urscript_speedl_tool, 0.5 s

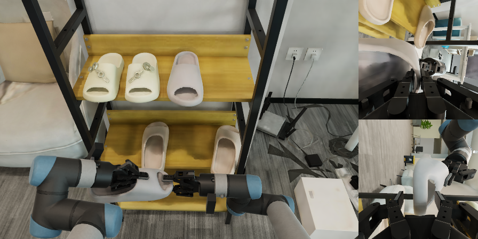R -50 788 462, -100 0 5, 0 -100 -2, 56. L -124 724 445, 81 54 25, 51 -84 16, 10. Camera 1401, -1 72 69, 100 1 0

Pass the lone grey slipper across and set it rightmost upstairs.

speedl(in_tool([0.000, 0.002, 0.004, 0.00, 0.00, 0.00]), a=5) # right
rq_move(206) # right
speedl(in_tool([0.000, 0.000, 0.000, 0.00, 0.00, 0.00]), a=5) # left
rq_move(255) # left
